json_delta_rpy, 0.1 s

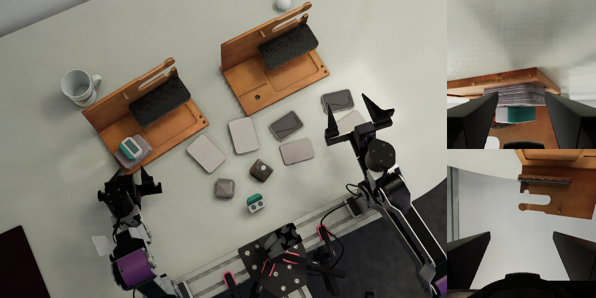R 234 -322 187, 97 -18 -14, 16 98 -11, 89. L 355 245 37, 79 -26 -56, 31 95 0, 55. Camera -22 148 1407, 23 -11 -97, -44 -90 0

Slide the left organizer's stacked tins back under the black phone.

{"right": {"position": {"x": 1.5, "y": 1.7, "z": 0.0}, "rotation": {"roll": 0.0, "pitch": 0.6, "yaw": 0.6}}, "left": {"position": {"x": 7.4, "y": -1.8, "z": -1.3}, "grip": 0.64}}
